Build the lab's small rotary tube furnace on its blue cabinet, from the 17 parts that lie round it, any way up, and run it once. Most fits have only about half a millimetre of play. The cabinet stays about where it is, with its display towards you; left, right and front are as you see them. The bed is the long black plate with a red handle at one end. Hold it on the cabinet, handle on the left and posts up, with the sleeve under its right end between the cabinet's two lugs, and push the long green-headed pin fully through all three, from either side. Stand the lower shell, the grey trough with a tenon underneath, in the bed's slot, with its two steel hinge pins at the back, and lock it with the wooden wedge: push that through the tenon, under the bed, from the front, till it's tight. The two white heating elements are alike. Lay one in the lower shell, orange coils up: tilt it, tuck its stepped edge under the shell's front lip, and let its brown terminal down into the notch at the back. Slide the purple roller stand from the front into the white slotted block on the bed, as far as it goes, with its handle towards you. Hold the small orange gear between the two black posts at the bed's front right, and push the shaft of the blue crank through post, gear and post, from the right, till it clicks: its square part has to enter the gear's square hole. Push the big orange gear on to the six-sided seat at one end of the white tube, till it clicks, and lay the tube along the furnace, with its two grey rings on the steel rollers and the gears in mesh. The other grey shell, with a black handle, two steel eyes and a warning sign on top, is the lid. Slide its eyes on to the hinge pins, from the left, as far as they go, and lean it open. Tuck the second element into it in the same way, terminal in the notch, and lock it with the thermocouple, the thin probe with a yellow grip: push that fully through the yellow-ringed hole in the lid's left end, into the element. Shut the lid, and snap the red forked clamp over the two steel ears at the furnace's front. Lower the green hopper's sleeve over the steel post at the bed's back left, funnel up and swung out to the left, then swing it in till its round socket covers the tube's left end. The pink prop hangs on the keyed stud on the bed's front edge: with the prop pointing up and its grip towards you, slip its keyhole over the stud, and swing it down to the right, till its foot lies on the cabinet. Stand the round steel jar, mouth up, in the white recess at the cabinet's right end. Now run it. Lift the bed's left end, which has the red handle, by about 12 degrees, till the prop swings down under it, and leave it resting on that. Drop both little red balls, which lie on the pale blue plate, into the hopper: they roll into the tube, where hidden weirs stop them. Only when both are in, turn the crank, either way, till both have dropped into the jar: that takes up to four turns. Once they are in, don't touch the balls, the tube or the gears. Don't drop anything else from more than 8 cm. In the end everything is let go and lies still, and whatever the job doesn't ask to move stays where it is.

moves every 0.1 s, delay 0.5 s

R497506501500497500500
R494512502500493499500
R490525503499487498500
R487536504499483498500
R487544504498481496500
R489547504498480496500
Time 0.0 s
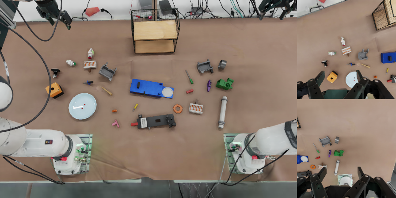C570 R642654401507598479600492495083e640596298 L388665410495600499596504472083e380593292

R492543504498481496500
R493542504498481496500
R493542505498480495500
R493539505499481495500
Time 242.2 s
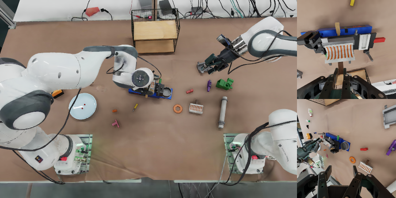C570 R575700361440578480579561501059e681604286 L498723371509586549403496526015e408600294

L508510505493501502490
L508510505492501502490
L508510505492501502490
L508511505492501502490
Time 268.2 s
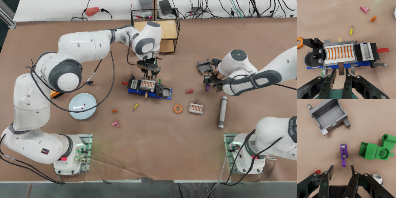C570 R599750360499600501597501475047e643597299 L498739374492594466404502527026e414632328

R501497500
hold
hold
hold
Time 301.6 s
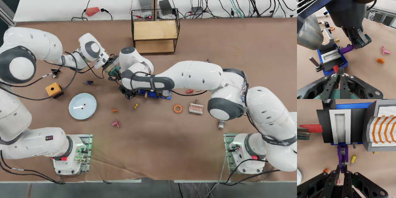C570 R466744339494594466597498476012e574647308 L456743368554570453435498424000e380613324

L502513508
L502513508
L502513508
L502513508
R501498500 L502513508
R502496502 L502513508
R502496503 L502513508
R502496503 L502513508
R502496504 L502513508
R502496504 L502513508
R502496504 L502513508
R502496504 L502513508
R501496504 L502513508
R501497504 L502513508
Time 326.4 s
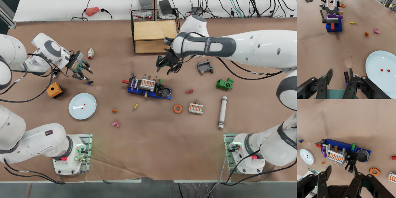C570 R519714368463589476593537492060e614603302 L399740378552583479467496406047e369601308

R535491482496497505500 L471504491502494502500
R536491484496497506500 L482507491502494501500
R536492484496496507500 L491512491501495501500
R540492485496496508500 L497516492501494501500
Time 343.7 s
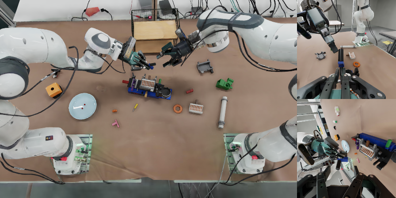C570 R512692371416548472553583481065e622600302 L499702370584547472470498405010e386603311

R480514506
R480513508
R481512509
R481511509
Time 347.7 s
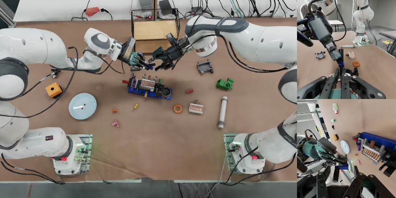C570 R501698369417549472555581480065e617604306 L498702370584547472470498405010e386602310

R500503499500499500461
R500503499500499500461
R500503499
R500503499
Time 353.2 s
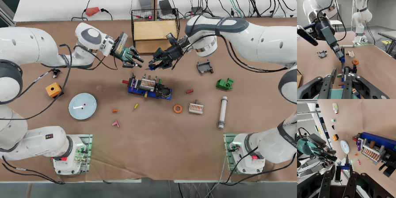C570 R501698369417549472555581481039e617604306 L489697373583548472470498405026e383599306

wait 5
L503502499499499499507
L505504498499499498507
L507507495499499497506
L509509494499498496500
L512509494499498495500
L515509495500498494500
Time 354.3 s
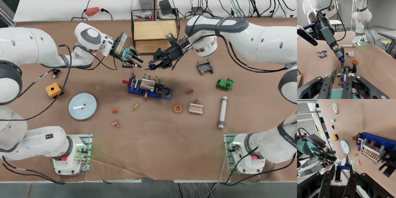C570 R501698369417549472555581481039e617604306 L489697373583548472470498405026e383599305

L516508498501498495500
L517507500502498496500
L517507501502498497500
L517506502502498497500
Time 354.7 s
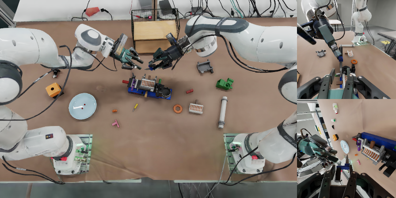C570 R501698369417549472555582481039e617604306 L489699371583548471470496405033e383599306

L518506503502497497500
L518506504502497496500
L518506504502497496500
L518506504502498496500
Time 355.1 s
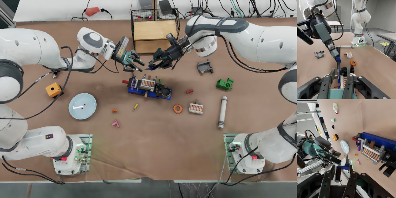C570 R501698369417549472555582481039e617604306 L491700369584546470469495405033e384600307

L516504505502498497500
L515503506502497497500
L516502506503497496500
L516502506503497496500
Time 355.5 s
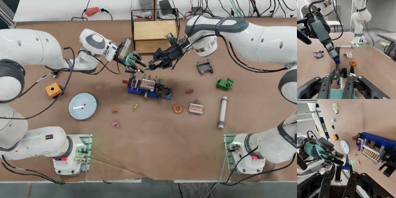C570 R501698369417549472555582481039e617604306 L493702367584546470469495405033e384600308

L516503505502498496500
L515504505502498497500
L515504505502498497500
R498499500 L515503505502498497500
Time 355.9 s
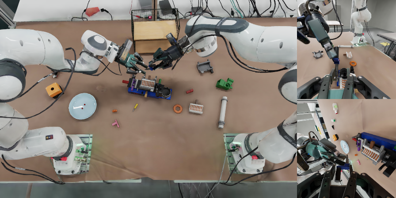C570 R502698369417549472555581481039e617604306 L494703367584546470469495405033e385601308

R498499500 L514503505502498497500
R498499500 L514503505502498497500
R498499500 L514503505502498497500
R498498500 L513503504501498497500
R498499500 L509502503
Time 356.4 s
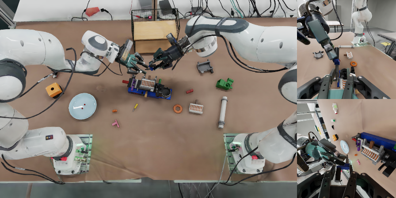C570 R502698369418549472555581481039e617604306 L495703367584546471469496405033e385601309

L504499504
R502502501 L498497505
R502502501 L496496505
R502502501 L495497503
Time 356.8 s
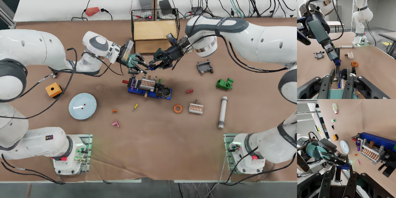C570 R501698369417549472555582481039e617604306 L497704367585546472470497405033e385601309

R502502501 L495498501
R502502501 L496499499
R502502501 L497499497
R501502500 L498499496
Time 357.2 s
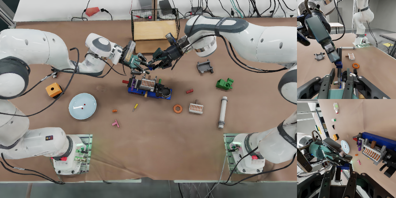C570 R501697369417549472555582482039e616604306 L500705368586544473471497404033e385603312

L498499496
L498499496
L498499496
L498499496
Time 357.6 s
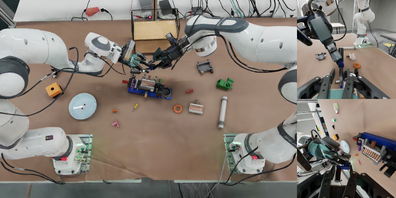C570 R501697369417549472554582482039e616604306 L499704369586544474472498404033e385603312

L498499496
L498500497
L498500497
L498500499
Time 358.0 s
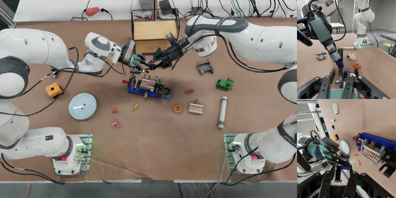C570 R501698369417549472555582481039e616604306 L499704369586544474472498404033e385603312

hold
hold
hold
hold
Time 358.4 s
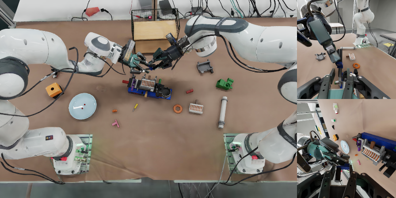C570 R501698369417549472555582481039e616604306 L499704368586544473471498404033e385603311

hold
hold
hold
hold
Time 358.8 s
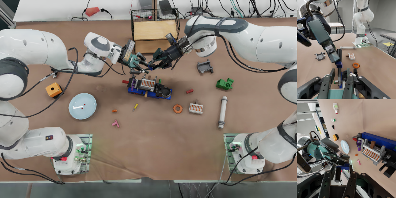C570 R501698369417549472555582481039e616604306 L499704368586544473471498404033e385602311

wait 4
L503501501
L504501502
L504501502
L504501502
L504501502
L504501502
L504501502
L504501503
L504501503
L503501504
L502501504
L501502504
L501502503
L500502501
hold
hold
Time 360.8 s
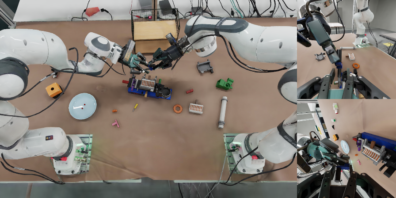C570 R501698369417549472555582481039e616604306 L499703368586544473471498404033e385602311

L499500499501501501467
L499500499500501501467
L499500499500501501469
L499500499500501501484
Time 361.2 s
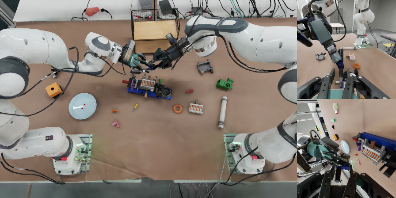C570 R501698369417549472555582481039e616604306 L500704369586543473472498404033e385603312

L499500499500501500489
L499500498500501500490
L499500499501501500490
L499500498501501500490
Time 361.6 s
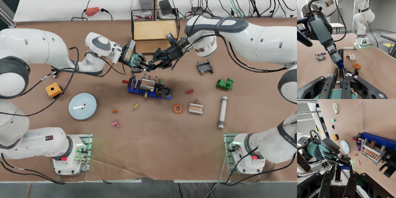C570 R501698369417549472555582481039e616604306 L500704369586544473472498404014e385603312

hold
hold
hold
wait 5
R501500500500500500514
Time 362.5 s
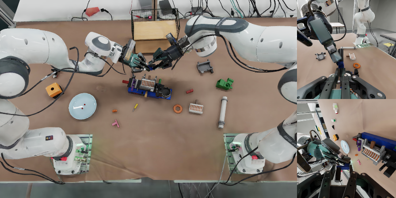C570 R501698369417549472555582481039e617604306 L500704369586544473471498404010e385603312

R501500500500500500513
R501500500500500500513
R501500500500500500510
hold
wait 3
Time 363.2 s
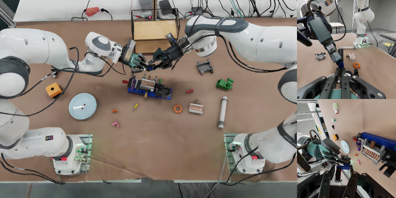C570 R501698369417549472555582481047e617604306 L500704369586544473471498404010e385603312

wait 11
R499500499
R498501498501500501500
R497502497
R496503496502499502500
R495503496502499502500
R494502496503499503500
R494501497502499503500
R493501498502499502500
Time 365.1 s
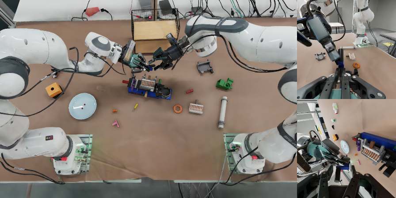C570 R501698369417549472555581481052e617604306 L499704368586544473471498404010e385603312

R494500498
R494500499
R494500499
R494500499
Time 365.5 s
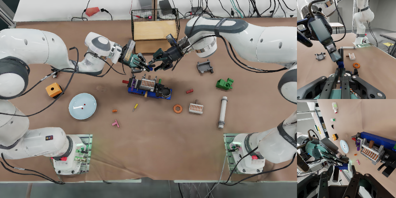C570 R502699368418549471555582482052e617604306 L499704368586544473471498404010e385603312

R495501500
R496501502
R497501503
R498501503
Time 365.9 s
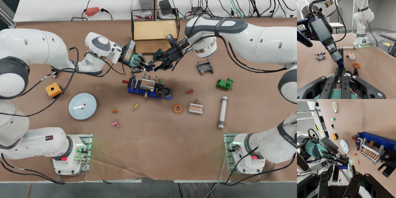C570 R501699368418549471555582483052e616604306 L499704368586544473471498404010e385603311

R498502503
R499502502
R499503501
R499503501
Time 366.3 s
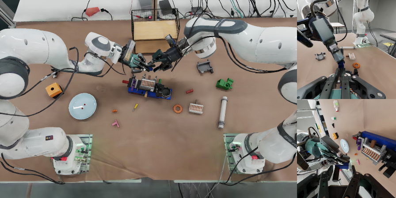C570 R500699367418548471554583484052e616604306 L499704368586544473471498404010e385603311

R499502501
R499502501
hold
hold
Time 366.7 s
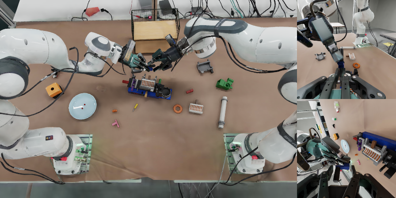C570 R500699367417548472554583484052e616604306 L499704368586544473471498404010e385603312

R499499501
R499498501
R498498501
R499498501
R499499501
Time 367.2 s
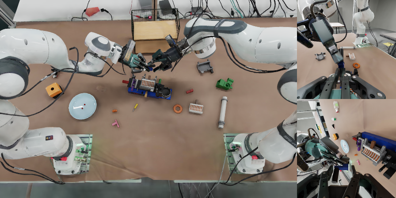C570 R500699367417548471554583483052e616604306 L499704368586544473471498404010e385603312

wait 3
R500500500500500500460
R500500500500500500460
R500500500500500500460
R501502499500500500461
R501502499500500500461
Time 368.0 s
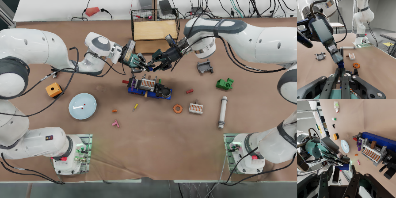C570 R500699367417548472554583484052e616604306 L499704368586544473471498404010e385603312

R501502499500500500461
R501502499
R501502499
R501502499
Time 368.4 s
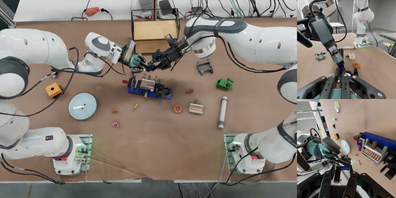C570 R500699368417548472553583483039e616604306 L499704368586544473471498404010e385603311

R501502499
R501502499
R501502499
R501502499
R501502499
R501502499
R501502499
R501502499
R501502499
R501502500
R501502500
R501502499
R501502499
R501502500
R501502500 L501499501500500500517
R501502499 L501499501500500500517
R501502499 L501499501500500500517
L501500500499500500508
R498493503 L499504498
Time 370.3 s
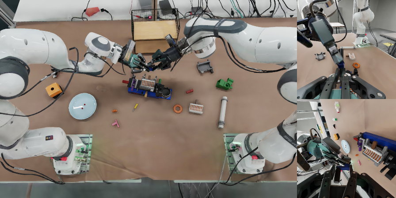C570 R500699368416547472553583483039e616604306 L499704368586544473471498404010e385603311

R497490503 L498505497
R497489503 L498505497
R498490503 L498505497
R499492501 L498505497
